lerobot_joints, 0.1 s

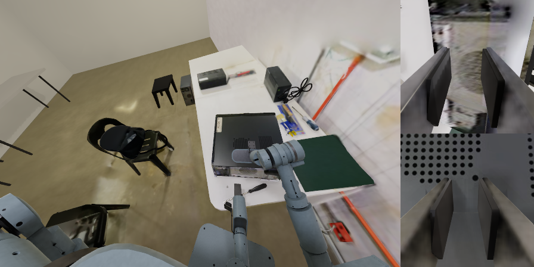R joints 153 -107 -120 -87 -7 96 19, 590 16 190, 49 12 -86, 23 -97 0, 21. L joints -92 -107 162 -94 -85 -83 14, 438 35 118, 89 22 -41, 40 9 91, 26. Base. Head 23 54. Camera 256 18 794, 51 35 -78, 35 -92 -18
{"right_j1.pos": 153.2, "right_j2.pos": -107.3, "right_j3.pos": -119.6, "right_j4.pos": -86.7, "right_j5.pos": -6.5, "right_j6.pos": 96.0, "right_j7.pos": 19.0, "right_grip.pos": 24, "left_j1.pos": -91.6, "left_j2.pos": -106.8, "left_j3.pos": 162.0, "left_j4.pos": -94.3, "left_j5.pos": -84.6, "left_j6.pos": -82.9, "left_j7.pos": 14.1, "left_grip.pos": 30, "forward.pos": 0.0, "left.pos": 0.0, "turn_left.pos": 0.0, "pan.pos": 22.9, "tilt.pos": 54.4}

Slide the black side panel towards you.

{"right_j1.pos": 153.2, "right_j2.pos": -106.4, "right_j3.pos": -120.9, "right_j4.pos": -88.0, "right_j5.pos": -5.5, "right_j6.pos": 96.9, "right_j7.pos": 20.0, "right_grip.pos": 24, "left_j1.pos": -93.3, "left_j2.pos": -108.5, "left_j3.pos": 164.8, "left_j4.pos": -84.5, "left_j5.pos": -74.1, "left_j6.pos": -85.3, "left_j7.pos": 5.8, "left_grip.pos": 32, "forward.pos": -0.2, "left.pos": -0.1, "turn_left.pos": 0.0, "pan.pos": 22.8, "tilt.pos": 54.3}
